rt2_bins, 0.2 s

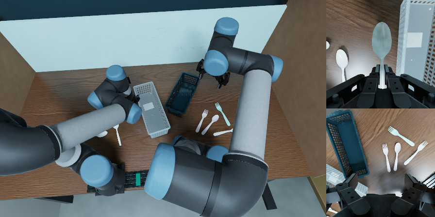R 333 -259 318, 0 0 -100, -68 -74 0, 85. L 349 135 123, 1 -6 -100, 27 -96 6, 8. Camera -194 -14 992, 52 -3 -86, -8 -100 -2

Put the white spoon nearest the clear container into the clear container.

0 128 128 128 128 128 128 0 139 95 126 133 130 126 255
